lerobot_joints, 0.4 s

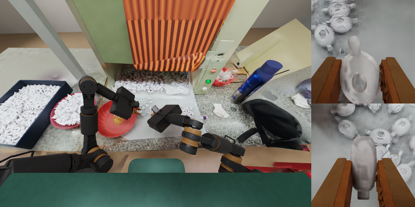R joints 135 -101 22 108 6 -92 -145, 409 14 94, 49 48 -73, 69 -72 -1, 11. L joints -116 -115 117 -118 -22 122 46, 431 99 89, -4 -61 -79, -100 5 1, 18. Base. Head 0 57. Camera 147 2 610, 54 0 -84, 0 -100 -1
{"right_j1.pos": 135.1, "right_j2.pos": -101.2, "right_j3.pos": 21.6, "right_j4.pos": 108.3, "right_j5.pos": 6.2, "right_j6.pos": -92.2, "right_j7.pos": -145.4, "right_grip.pos": 15, "left_j1.pos": -116.5, "left_j2.pos": -114.7, "left_j3.pos": 117.4, "left_j4.pos": -117.6, "left_j5.pos": -22.3, "left_j6.pos": 122.0, "left_j7.pos": 45.8, "left_grip.pos": 25, "forward.pos": 0.0, "left.pos": 0.0, "turn_left.pos": 0.0, "pan.pos": 0.0, "tilt.pos": 57.3}

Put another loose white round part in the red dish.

{"right_j1.pos": 140.1, "right_j2.pos": -106.7, "right_j3.pos": 15.7, "right_j4.pos": 95.4, "right_j5.pos": 12.5, "right_j6.pos": -76.1, "right_j7.pos": -148.8, "right_grip.pos": 7, "left_j1.pos": -118.8, "left_j2.pos": -104.6, "left_j3.pos": 95.3, "left_j4.pos": -118.8, "left_j5.pos": -45.6, "left_j6.pos": 127.6, "left_j7.pos": 57.4, "left_grip.pos": 17, "forward.pos": 0.0, "left.pos": 0.0, "turn_left.pos": 0.0, "pan.pos": 0.0, "tilt.pos": 57.3}
